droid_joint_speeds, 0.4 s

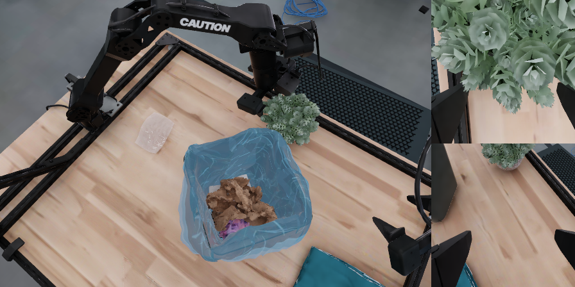R joints -49 47 46 -48 -16 -17, 153 -271 194, 31 60 -74, 89 -45 0, 79. L joints 41 129 113 -60 12 43, 293 60 83, -1 -29 -96, -100 6 -1, 79. Camera -110 -60 710, 33 25 -91, 57 -82 -1

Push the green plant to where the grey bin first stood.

[0.00, 0.00, 0.00, 0.00, 0.00, 0.00, 0.00, -0.13, 0.25, 0.32, 0.23, 0.19, -0.19, 0.00]
